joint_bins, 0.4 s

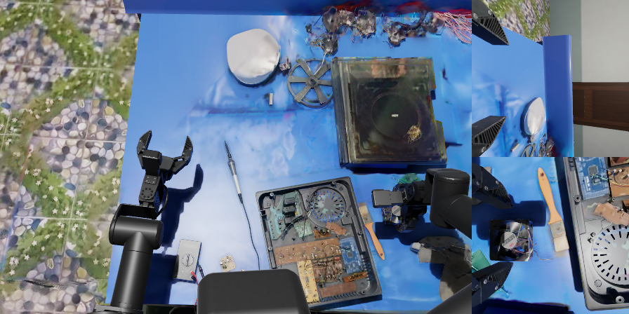R joints -89 -60 139 -78 -21 7 37, 397 -462 43, 0 0 -100, 100 4 0, 91. L joints -2 12 -6 -90 9 11 -3, 595 226 170, 96 -13 -24, -14 -99 -2, 108. Camera 72 9 1351, 35 2 -94, 2 -100 -1

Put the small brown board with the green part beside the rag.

107 119 130 70 126 178 127 162 128 128 128 128 128 128 128 255
